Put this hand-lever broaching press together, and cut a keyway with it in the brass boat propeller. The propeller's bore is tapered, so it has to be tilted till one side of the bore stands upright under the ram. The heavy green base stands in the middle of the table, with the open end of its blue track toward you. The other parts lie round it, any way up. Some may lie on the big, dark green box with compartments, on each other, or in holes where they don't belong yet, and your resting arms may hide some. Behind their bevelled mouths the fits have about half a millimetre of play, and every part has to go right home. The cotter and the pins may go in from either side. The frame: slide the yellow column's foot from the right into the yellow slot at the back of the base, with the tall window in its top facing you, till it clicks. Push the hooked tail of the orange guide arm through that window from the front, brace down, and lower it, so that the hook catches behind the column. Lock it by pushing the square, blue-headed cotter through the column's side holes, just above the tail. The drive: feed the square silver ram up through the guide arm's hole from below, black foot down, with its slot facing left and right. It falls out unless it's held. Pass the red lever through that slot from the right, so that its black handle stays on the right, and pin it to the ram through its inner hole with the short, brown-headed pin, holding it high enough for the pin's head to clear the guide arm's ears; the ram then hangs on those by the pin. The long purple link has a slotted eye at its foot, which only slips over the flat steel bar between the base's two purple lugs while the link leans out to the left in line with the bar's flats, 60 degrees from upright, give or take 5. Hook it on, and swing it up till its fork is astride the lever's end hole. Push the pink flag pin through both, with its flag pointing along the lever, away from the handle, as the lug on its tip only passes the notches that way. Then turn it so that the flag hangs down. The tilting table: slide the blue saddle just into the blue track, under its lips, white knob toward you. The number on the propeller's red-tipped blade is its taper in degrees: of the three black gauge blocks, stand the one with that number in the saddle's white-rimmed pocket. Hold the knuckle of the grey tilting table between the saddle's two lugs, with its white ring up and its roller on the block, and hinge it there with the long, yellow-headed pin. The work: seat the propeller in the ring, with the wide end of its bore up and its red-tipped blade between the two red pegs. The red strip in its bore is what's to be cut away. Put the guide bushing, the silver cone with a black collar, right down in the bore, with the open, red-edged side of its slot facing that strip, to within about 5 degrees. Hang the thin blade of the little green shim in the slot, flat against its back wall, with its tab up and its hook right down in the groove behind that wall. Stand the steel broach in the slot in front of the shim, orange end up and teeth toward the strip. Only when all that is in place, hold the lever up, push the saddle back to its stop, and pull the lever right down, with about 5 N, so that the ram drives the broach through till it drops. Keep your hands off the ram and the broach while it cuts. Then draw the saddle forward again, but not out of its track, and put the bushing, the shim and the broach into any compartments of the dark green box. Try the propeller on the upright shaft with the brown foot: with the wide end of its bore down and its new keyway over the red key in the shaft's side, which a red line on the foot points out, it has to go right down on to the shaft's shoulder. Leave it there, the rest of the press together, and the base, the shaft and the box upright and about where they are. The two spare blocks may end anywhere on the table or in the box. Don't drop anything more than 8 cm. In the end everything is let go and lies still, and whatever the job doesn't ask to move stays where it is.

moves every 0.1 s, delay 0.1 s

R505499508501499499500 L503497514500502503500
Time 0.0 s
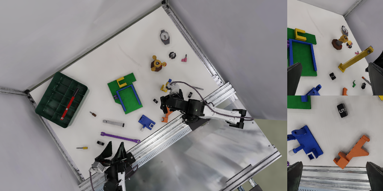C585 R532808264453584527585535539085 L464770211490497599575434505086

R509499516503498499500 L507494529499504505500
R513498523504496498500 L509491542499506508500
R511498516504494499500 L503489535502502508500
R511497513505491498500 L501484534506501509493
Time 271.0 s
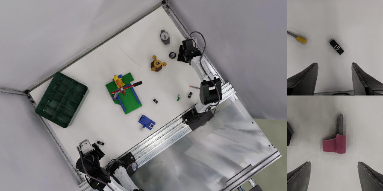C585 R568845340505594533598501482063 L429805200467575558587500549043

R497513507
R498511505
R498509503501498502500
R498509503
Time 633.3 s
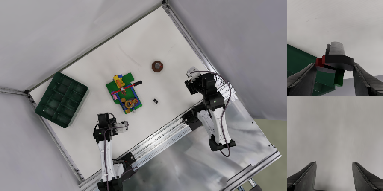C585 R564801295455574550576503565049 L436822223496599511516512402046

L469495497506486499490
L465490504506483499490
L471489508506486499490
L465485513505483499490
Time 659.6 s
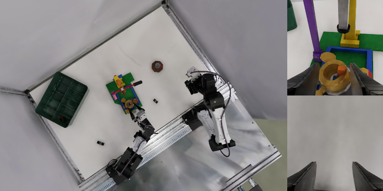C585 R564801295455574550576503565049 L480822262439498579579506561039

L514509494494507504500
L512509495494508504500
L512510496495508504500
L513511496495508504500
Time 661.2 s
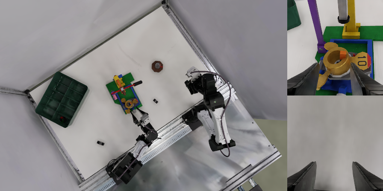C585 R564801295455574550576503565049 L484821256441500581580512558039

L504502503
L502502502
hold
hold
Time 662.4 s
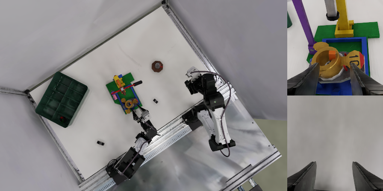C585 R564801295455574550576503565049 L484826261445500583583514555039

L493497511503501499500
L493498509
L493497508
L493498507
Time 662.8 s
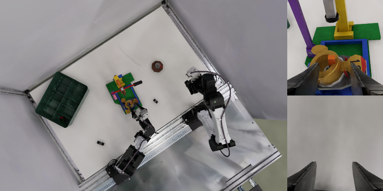C585 R564801295455574550576503565049 L483827263446500584583514554039

L492499507
L491500506502499499500
L493498505
L494496504
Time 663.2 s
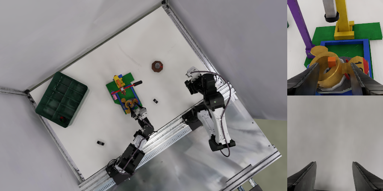C585 R564801295455574550576503565049 L481829264446500584583515553039

L496495503
L496495503
L496495502503499499500
L496495502503499499500
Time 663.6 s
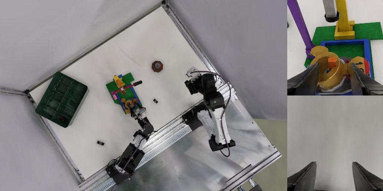C585 R564801295455574550576503565049 L481829264446500584583515553039

L497495502
L498496501
L499497501
hold
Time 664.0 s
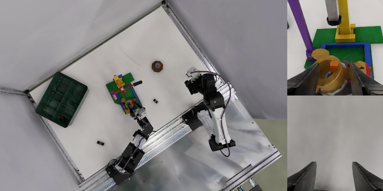C585 R564801295455574550576503565049 L480828265445499584583512555039

hold
hold
hold
L501500500499500500461
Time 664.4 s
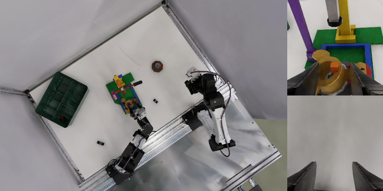C585 R564801295455574550576503565049 L480828265445499584583512555039

L501500500499500500461
L501500500499500500473
L501500500499500500491
L501500500500500500491
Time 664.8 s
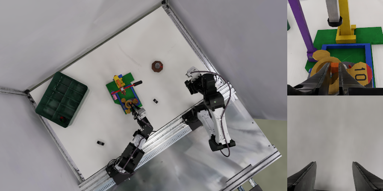C585 R564801295455574550576503565049 L480828265445499584583513555010

L501500500500500500491
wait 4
L498501496
L496501493500500499491
L492500492502503495491
L487500490504505491491
L486498489506507489491
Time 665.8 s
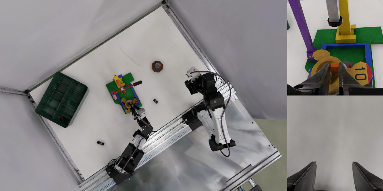C585 R564801295455574550576503565049 L479828264446499584584511554010

L486497491506507488491
L490492494504505492491
L492489496502502495491
L494477498502500497491
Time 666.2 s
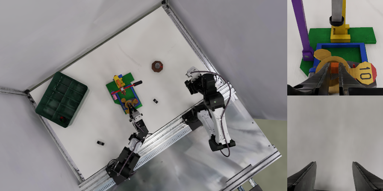C585 R564801295455574550576503565049 L478826263453500589589500547010

L496469500502499498491
L495462500
L495458500502498499491
L495459499
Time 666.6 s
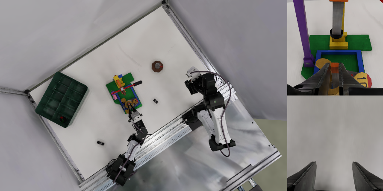C585 R564801295455574550576503565049 L478818263454500589589497546010

L495462498
L499467492
L503470486499497501491
L506474480499497501491
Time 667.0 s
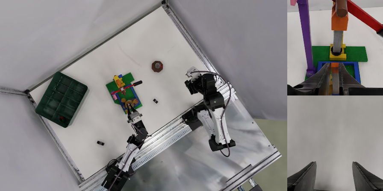C585 R564801295455574550576503565049 L478806263454499589589496546010

L508476476
L490479483497497501491
L470480491495495502491
L458482497494495503491
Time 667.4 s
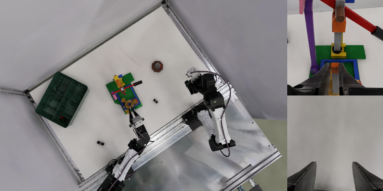C585 R564801295455574550576503565049 L479800257454501589589499546010

L453489496492495502491
L458496493489497502491
L459500490488498501491
L473500493491500500491
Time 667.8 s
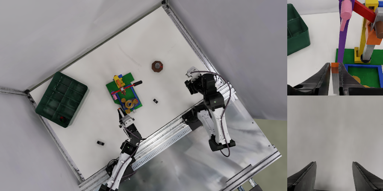C585 R564801295455574550576503565049 L464796255447506585585504553010

L472501495491499499491
L470502497490499498491
L465501499490497497491
L459502503489495496491
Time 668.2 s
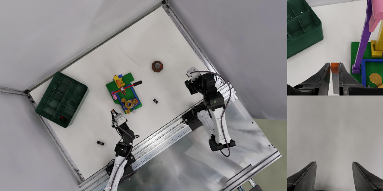C585 R564801295455574550576503565049 L453797253445516582583511554010

L462505510488495496491
L463508516487495495491
L462513518487495494491
L461514515488494493491
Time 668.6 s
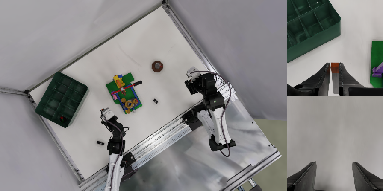C585 R564801295455574550576503565049 L439799255439528574579515559010

L460511514490494492491
L473505511494496494491
L472506509496496493491
L469508506496495492491
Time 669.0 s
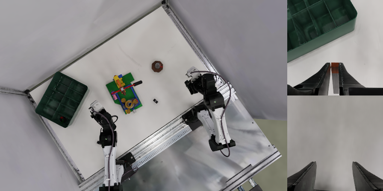C585 R564801295455574550576503565049 L427803258436541565575517563010

L460509506495493490491
L467505505497493493491
L470506505497494492491
L469506504497494491491
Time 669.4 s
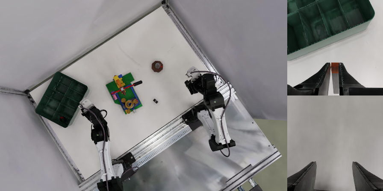C585 R564801295455574550576503565049 L416806258435551557572515568010

L460506506497492490491
L451507505496490489491
L453509505496491488491
L456508507495492488491
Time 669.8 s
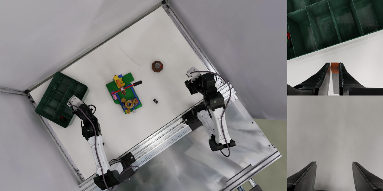C585 R564801295455574550576503565049 L404808259437560548567512573010

L457508507495491487491
L456508506495491487491
L456510504495491487491
L458514497495490486491
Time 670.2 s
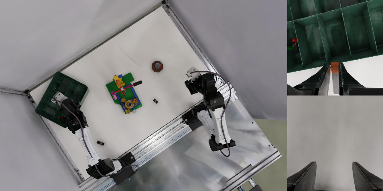C585 R564801295455574550576503565049 L389809262440570539561508579010

L460518491495490485491
L464519488495490485491
L476516490496493489491
L481514491497494491491
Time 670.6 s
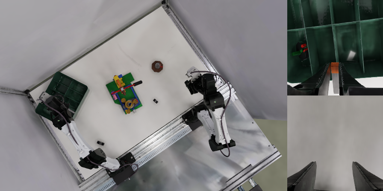C585 R564801295455574550576503565049 L375813261446579530553504585010

L486513491498496493491
L484510494499496494491
L484510496500496495491
L483509494500496496491
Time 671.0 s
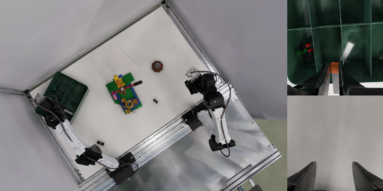C585 R564801295455574550576503565049 L371815258451583526550502587010

L486508495500497497491
L489507497500497498491
L489506498500498498491
L488506499500497498491
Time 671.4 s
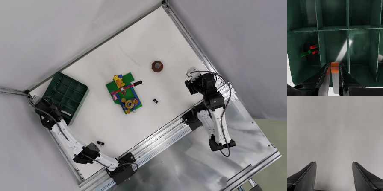C585 R564801295455574550576503565049 L368817256454585524547501588010

L487507498500497498491
L490506498
L493505498
L495503499
